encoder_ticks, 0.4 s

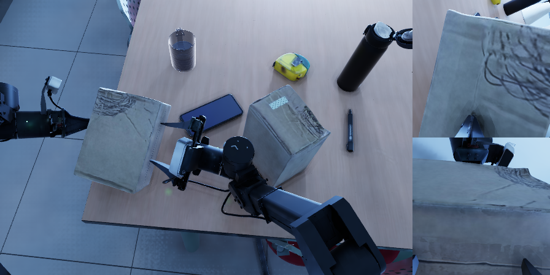R joints 37 134 78 57 -41 -31, 399 148 120, 19 98 0, 85 -16 50, 84. L joints 23 115 85 -54 67 24, 418 313 135, 40 -83 -38, -30 -52 80, 0. Camera 100 9 758, 46 6 -89, 15 -99 1
2469,3569,2934,2699,1584,1695,84,2304,3353,3013,1438,2811,2322,0

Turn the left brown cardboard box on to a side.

2478,3650,2957,2779,1566,2000,84,2285,3405,2955,1538,2838,2308,0
